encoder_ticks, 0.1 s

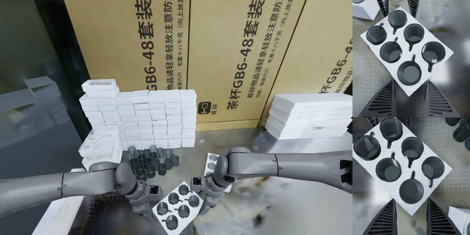R joints 7 -49 -94 -117 30 -61 20, 404 -89 44, 11 19 -97, 99 -9 10, 79. L joints 11 64 79 -122 -9 43 -37, 371 123 39, 8 -31 -95, -100 3 -10, 79. Base. Camera 51 24 778, 84 1 -55, 1 -100 0
2122,1488,982,712,2394,1354,2273,79,2176,2775,2947,659,1945,2539,1629,79,0,0,2048

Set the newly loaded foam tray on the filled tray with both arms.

2118,1491,979,722,2390,1361,2272,80,2179,2769,2949,671,1948,2533,1632,80,0,0,2048
